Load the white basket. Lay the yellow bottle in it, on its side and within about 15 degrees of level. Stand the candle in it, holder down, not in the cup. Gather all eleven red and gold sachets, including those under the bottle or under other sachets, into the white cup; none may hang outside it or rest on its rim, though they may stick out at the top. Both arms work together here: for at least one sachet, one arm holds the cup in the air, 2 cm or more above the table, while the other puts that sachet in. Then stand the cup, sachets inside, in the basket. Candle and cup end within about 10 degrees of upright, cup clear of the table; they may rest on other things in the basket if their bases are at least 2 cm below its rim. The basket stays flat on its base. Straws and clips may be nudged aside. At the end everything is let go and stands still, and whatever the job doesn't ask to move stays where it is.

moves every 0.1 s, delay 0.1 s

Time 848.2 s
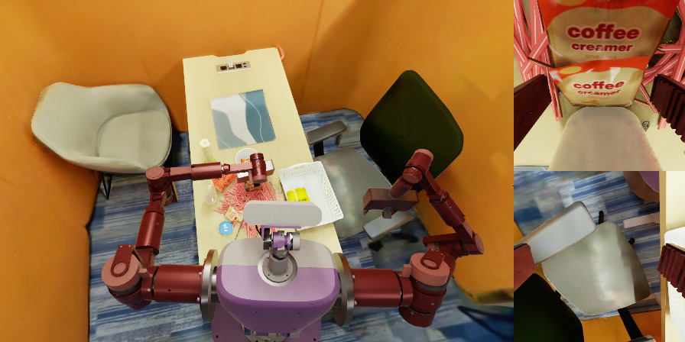C561 R614770347502600498400502506092e673748309 L492805402495598519404500473075e409731365

hold
hold
L500500500499498501500
L501501500497495502500
L502501499497495502500
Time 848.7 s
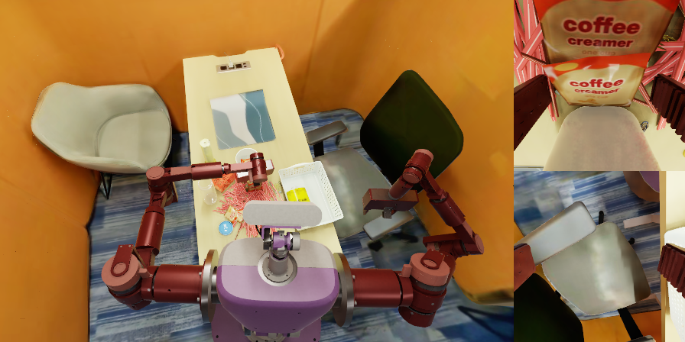C561 R614770347502600498400502506092e673748309 L492805402493598517405498469075e410731365

L502501499497494502500
L501502499496494502500
L502501498497495502500
L501501499498497501500
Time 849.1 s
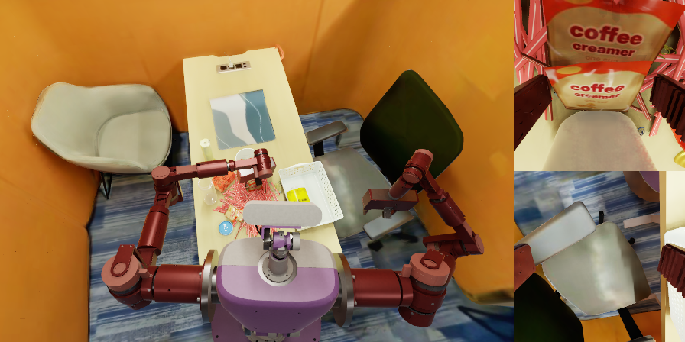C561 R614770347502600498400502506092e673748309 L493805402489599512408494462075e414730365

L500502500
L500502499
L500502499
L500502500
L500502500
L500503500
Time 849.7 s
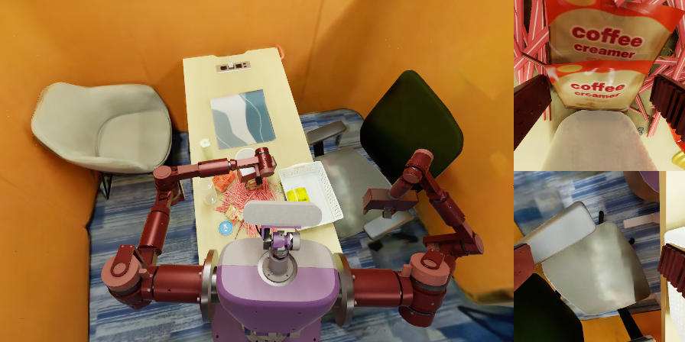C561 R614770347502600498400502506092e673748309 L493805402489599512408494461075e415730365

L500503500
L500500500
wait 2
L500499500
L499498500
hold
L501500500500500500469
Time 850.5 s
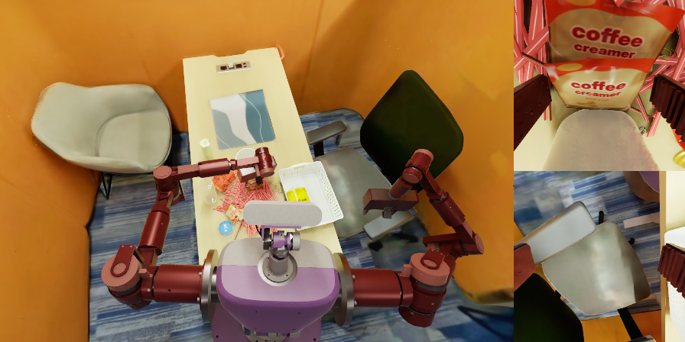C561 R614770347502600498400502506092e673748309 L493805403489599512408494461075e415730365

L503500500500500500469
L502500500500500500479
L502500501500500500479
L501500501500500500479
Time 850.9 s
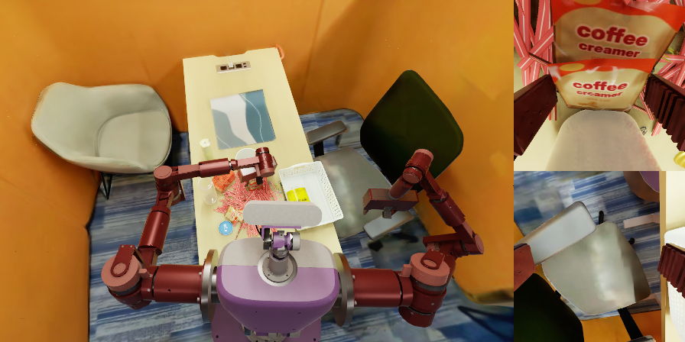C561 R614770347502600498400502506092e673748309 L493805403489599512408494461065e416730365

hold
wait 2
L500494497
L501487493
L502472489
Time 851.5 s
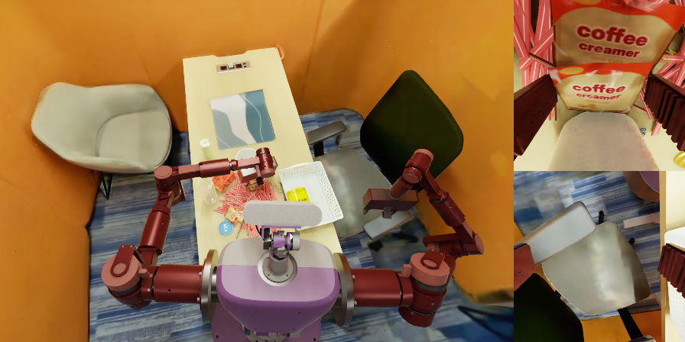C561 R614770347502600498400502506092e673748309 L494805401489599511408494462065e416729366

L503460488499500499490
L502449494498500497490
L501442500497500496490
L493454519496500495490
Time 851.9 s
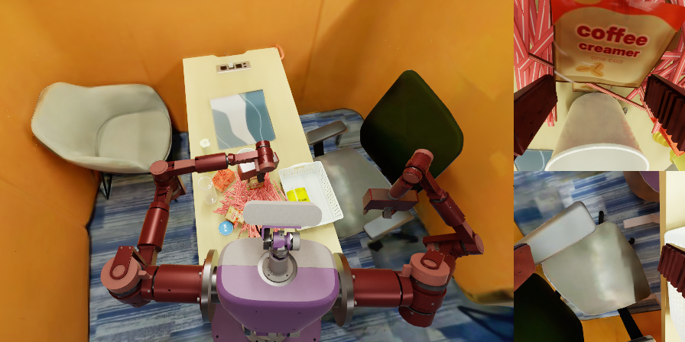C561 R614770347502600498400502506092e673748309 L495783397492599508408496462065e414722368

L486469536495500495490
L482492543496499496490
L481509544497499496490
L486510532498499497490
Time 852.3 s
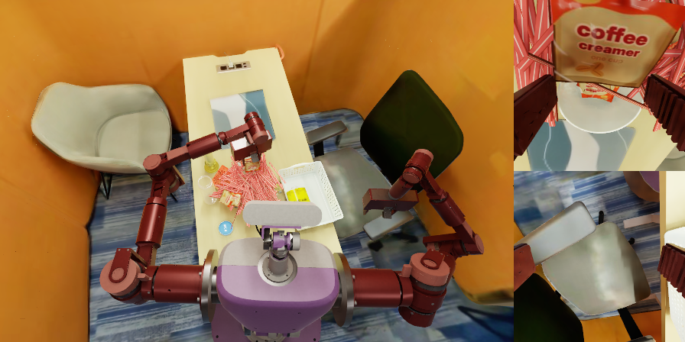C561 R614770347502600498400502506092e673748309 L489776413498600503407499463065e413716369

L492507518
L497503508
hold
hold
